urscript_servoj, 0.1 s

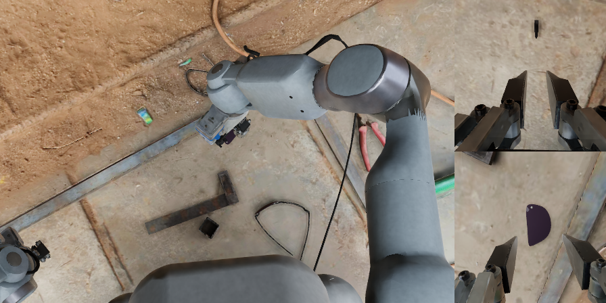R joints 14 84 -107 65 21 -11 -39, 445 -41 65, 0 1 -100, 72 70 1, 46. L joints 53 -5 44 -114 -126 -6 -38, 179 402 110, 12 8 -99, 58 -81 1, 18. Camera 91 -1 1436, 21 -2 -98, -9 -100 0
servoj([0.2493, 1.4621, -1.8671, 1.1397, 0.3608, -0.1890, -0.6867]) # right
rq_move(139) # right
servoj([0.9285, -0.0928, 0.7751, -1.9891, -2.1980, -0.1057, -0.6567]) # left
rq_move(209) # left

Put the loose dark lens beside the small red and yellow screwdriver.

servoj([0.1836, 1.4907, -1.8748, 1.0437, 0.3489, -0.1555, -0.6749]) # right
rq_move(208) # left
